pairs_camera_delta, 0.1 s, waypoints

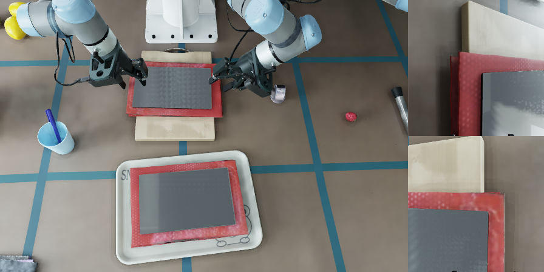R -218 -161 894, 22 40 89, -98 9 20, 65. L 44 -159 894, -68 30 67, -73 -29 -62, 61. Camera 799, 5 -41 -91

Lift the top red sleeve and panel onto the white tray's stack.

R: position x=+12 y=+1 z=+2 rotation rx=+0.0 ry=+0.7 rz=-0.3 grip=-1 | L: position x=-12 y=+1 z=+3 rotation rx=-0.4 ry=+0.4 rz=-0.4 grip=-1
